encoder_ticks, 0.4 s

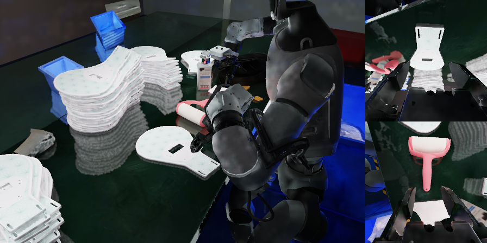R joints 27 -72 -30 -16 24 20 68, 170 -287 102, 24 40 -88, 84 -54 -1, 49. L joints -50 55 -48 -45 52 -45 -82, 189 54 86, 39 -25 -89, 54 84 0, 80. Camera 146 632 521, 14 -83 -54, -99 -17 0
2355,1228,1703,1862,2326,2280,2823,49,1482,2676,1502,1540,2637,1534,1113,80

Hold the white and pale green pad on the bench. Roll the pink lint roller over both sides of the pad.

done
